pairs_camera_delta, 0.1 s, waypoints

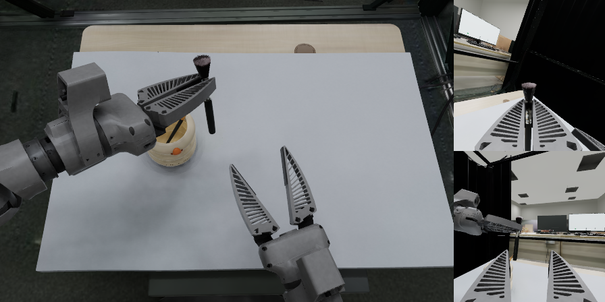R 52 21 595, -35 -90 27, 93 -32 16, 78. L -35 -106 592, 79 -45 40, 60 51 -61, 12. Camera 738, 2 -39 -92

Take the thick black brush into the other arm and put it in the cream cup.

R: position x=+36 y=+28 z=-11 rotation rx=-0.6 ry=+0.2 rz=+0.3 grip=+2 | L: position x=-23 y=+1 z=-6 rotation rx=+7.1 ry=-4.2 rz=+3.5 grip=-12
